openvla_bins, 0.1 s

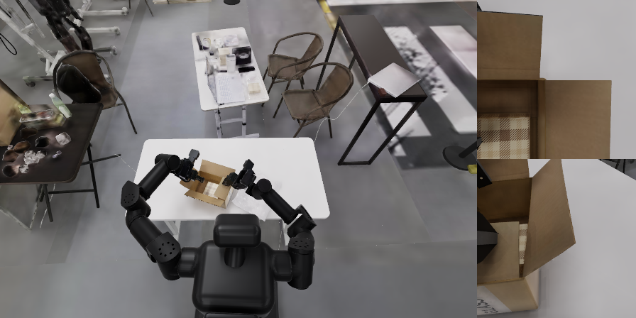R -76 135 1396, -58 18 80, 68 65 35, 0. L -261 117 1435, 9 35 93, 94 28 -20, 106. Camera 1359, -1 -57 -83

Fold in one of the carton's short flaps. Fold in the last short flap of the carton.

127 130 132 128 128 128 0 128 128 128 128 128 128 255
